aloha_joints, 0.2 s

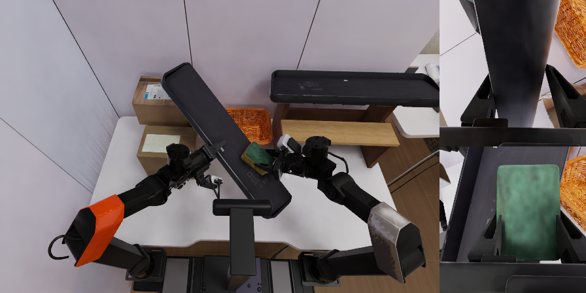R joints 29 82 -62 1 33 -8, 278 -75 247, 40 85 -33, 88 -46 -11, 51. L joints -44 84 -58 -16 3 117, 312 56 264, 74 -64 -23, 13 47 -87, 53. Camera -111 40 901, 55 2 -84, 2 -100 -1
[-0.765, 1.463, -1.018, -0.272, 0.046, 2.045, 0.56, 0.510, 1.439, -1.085, 0.025, 0.582, -0.143, 0.54]

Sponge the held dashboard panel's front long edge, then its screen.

[-0.717, 1.449, -1.075, -0.245, 0.044, 2.036, 0.13, 0.451, 1.389, -1.012, 0.053, 0.650, -0.186, 0.11]
